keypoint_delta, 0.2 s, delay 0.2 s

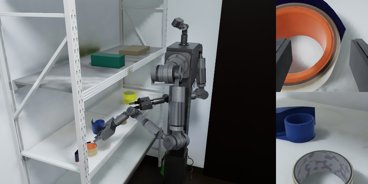R -53 761 1762, -98 13 -14, -14 0 99, 80. L -267 810 1348, -75 66 3, 3 -1 100, 34. Camera 900, 0 34 94, 100 0 0

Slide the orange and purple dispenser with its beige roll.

R500500500 L487500442506507497506506506
